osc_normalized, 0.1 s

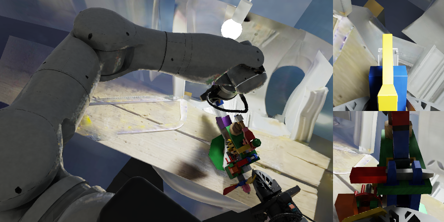R 307 -123 143, 47 80 -37, 86 -50 0, 0. L 441 94 154, 8 12 -99, 87 -49 1, 25. Camera 78 26 972, 27 19 -94, 59 -81 0

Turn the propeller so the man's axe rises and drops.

[-0.068, 0.039, 0.003, 0.000, 0.000, 0.000, 1.00, 0.000, 0.000, 0.000, 0.000, 0.000, 0.000, 1.00]
